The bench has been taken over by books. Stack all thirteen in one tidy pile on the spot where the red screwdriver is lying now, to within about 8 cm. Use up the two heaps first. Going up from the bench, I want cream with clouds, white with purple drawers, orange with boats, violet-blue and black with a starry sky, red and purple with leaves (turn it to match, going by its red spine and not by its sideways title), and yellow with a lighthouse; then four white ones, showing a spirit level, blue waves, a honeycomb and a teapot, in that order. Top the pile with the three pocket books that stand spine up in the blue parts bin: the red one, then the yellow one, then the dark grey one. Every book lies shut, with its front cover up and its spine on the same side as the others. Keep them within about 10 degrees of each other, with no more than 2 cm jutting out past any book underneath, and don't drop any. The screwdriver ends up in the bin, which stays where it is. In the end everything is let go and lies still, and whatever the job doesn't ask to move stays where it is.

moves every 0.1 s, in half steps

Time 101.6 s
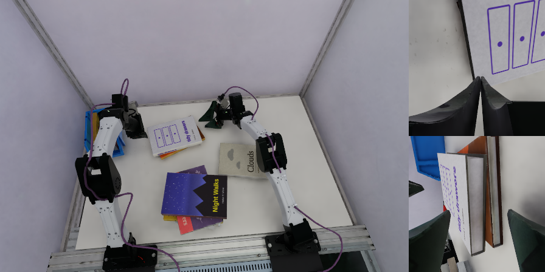C557 R492734422410535524539591512068 L428721391519589542595473515000

R488520501 L441580512483488517500
R492518503 L449572508485490515500
R492518501 L460564505487490513500
R492518501 L470560504487490511500
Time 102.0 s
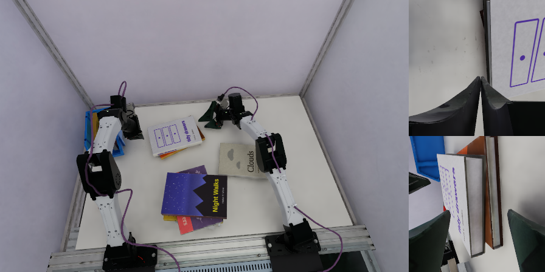C557 R492734422410535525539591511068 L423727393514591540595477519000

R492516501 L480558505489492509500
R492516499 L487558507489492509500
R494512498 L490560505489492509500
R496504498 L491560507489492509500
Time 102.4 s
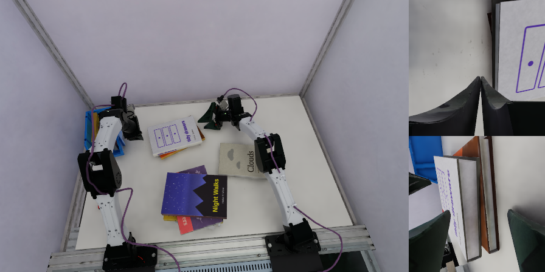C557 R491736422410536525539591510068 L421730393511592538596480521000

L491558511489490507500
L493554512491490507500
L495548508493492508500
L496544504494492506500
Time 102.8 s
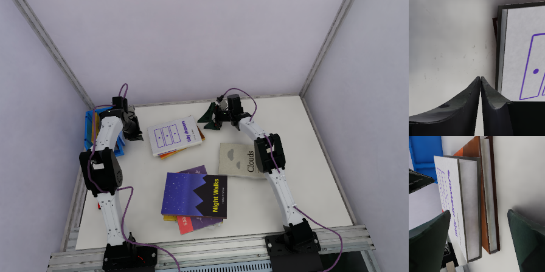C557 R491736422410536525539591510068 L421732394510592537596481523000

L498540502494494506500
L500540502492494505500
L500542500492494505500
L498542500492494505500
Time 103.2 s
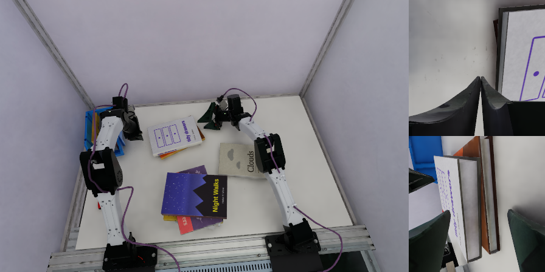C557 R491736422410536525539591510068 L421733395509592537595482524000

L500538498494496504500
L498526500496496504500
L498512500
L498506496
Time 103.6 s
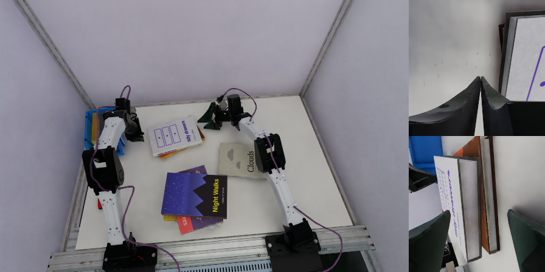C557 R491736422410536525539591510068 L420736395506593536595484526000

L500506494
L500506494
L502506494
L502502496
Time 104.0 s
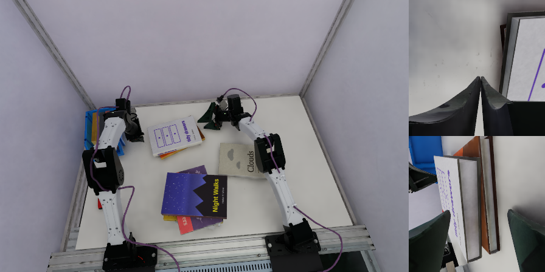C557 R491736422410536525539591510068 L420736395506593536595484526000

L502502496
L502502496
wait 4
L512498503
L526498506
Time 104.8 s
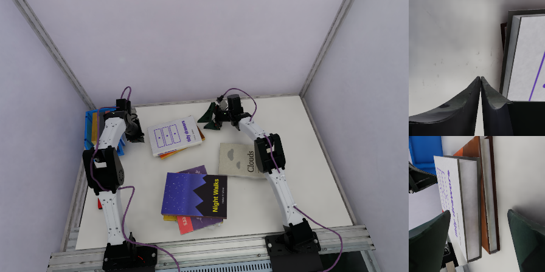C557 R491736422410536525539591510068 L421737395506594535595484526000

L535498509
L539496513
L541496517500500498500
L541494521
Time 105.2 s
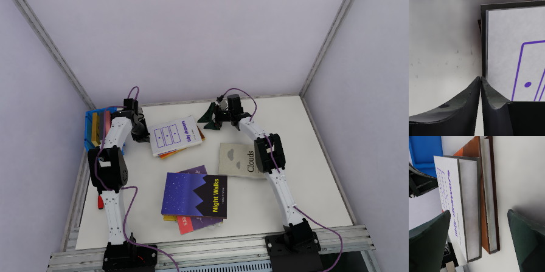C557 R491736422410536525539591510068 L428738395507594534596484524000

L542490525502498498500
L552486526504498496500
L564484527505500492500
L568484525505500492500
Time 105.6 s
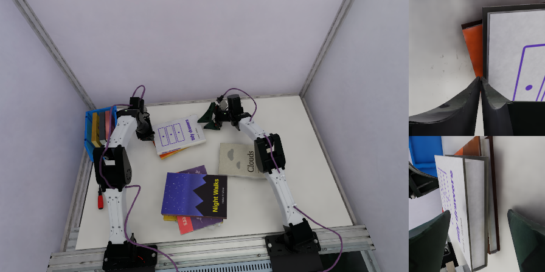C557 R491736422410535525539591511068 L433738398506594534596485525000

L568484525505500490500
L566484525505500490500
L566484525505500490500
L566484525505500490500
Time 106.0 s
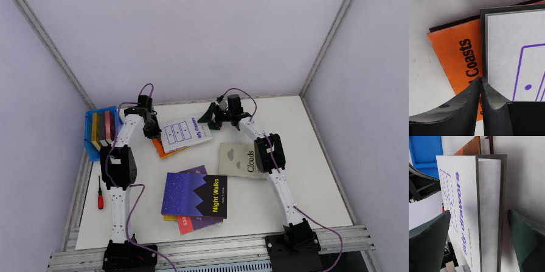C557 R491736422410535525539591511068 L441738400508593535596483524000

L553484520505500490500
L537482513505500492500
L523482510503500492500
L515482509502500494500
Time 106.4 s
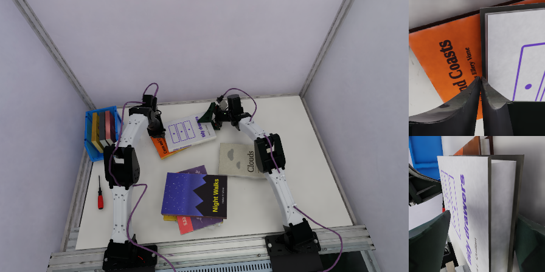C557 R491736422410535525539591511068 L445738401508593535595482524000

L515482509502500494500
L504478506
L494476504502500498500
L486478501
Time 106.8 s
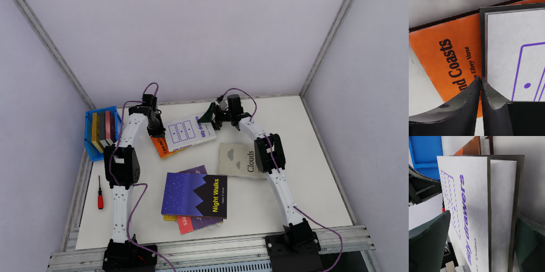C557 R491736422410535525539591511068 L445738401509593535595482524000

L482476499502500500500
L476476498
L472474496502498502500
L468474494
L466472494500498504500
L466470494
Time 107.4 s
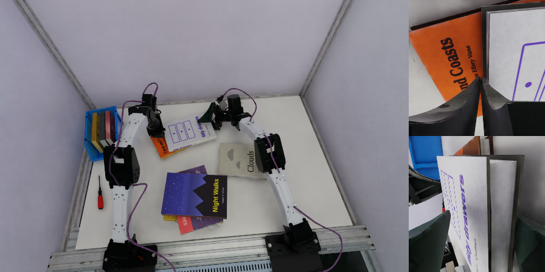C557 R491736422410535525539591511068 L444737401508594534595482525000

L468470494
L472472498
L476472498
L476472500
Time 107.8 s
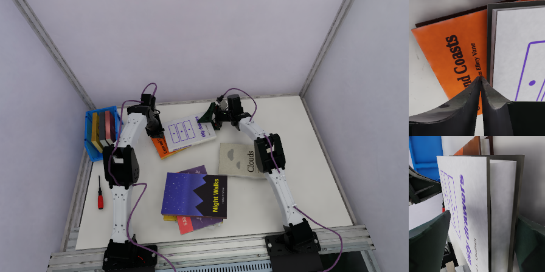C557 R491736422410535525539591511068 L443737400508594533595483526000

L476472500
L480472501
L484474503
L494476502
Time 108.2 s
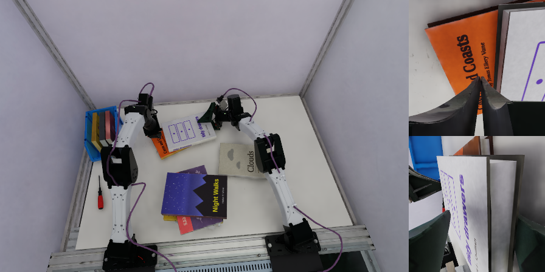C557 R491736422410535525539591511068 L441736400507594533595484526000

L500480504
L502488502
hold
L500506500
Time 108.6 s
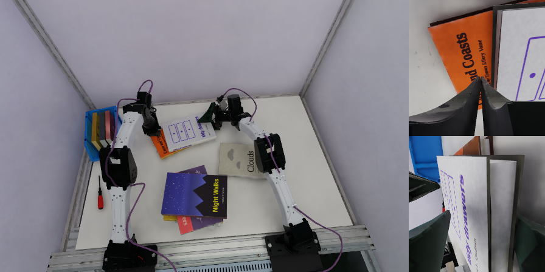C557 R491736422410535525539591511068 L441733400508593535595483525000

L500508500
L500508500
L500508500
L500508500
L500506500
L500506500
L500506500
L500506500
R502500498502504502500 L476494494502500500500
R502500498506506502500 L455482491506500498500
R504490500503506508473 L431472485510498499500
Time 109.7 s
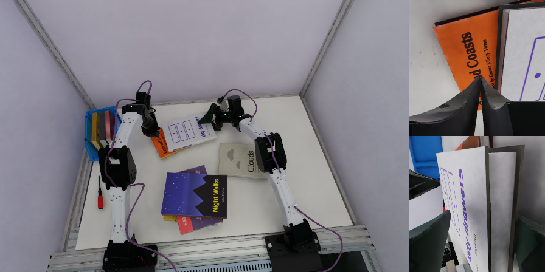C557 R492737420410536525539592509064 L438733399507594534595484526000

R503480510503506514473 L413458484514496497500
R501470516505506518480 L422452492518498495500
R499446520506504525468 L460462501516502495500
R501438520504504530469 L494480504512506495500
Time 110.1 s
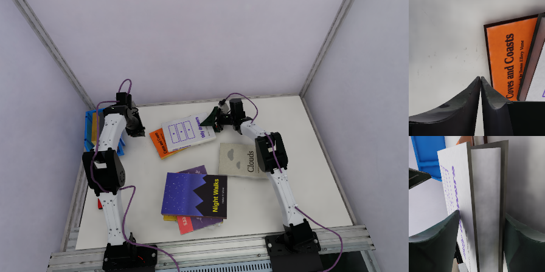C557 R493738419408531525534594505045 L423727397504592540594483530000

R503428520502504532460 L516498503506508494500
R503422520502504534460 L522506500502510494500
R501428520504504528460 L520502499502508494500
R499438520507504521463 L520500499502508496500
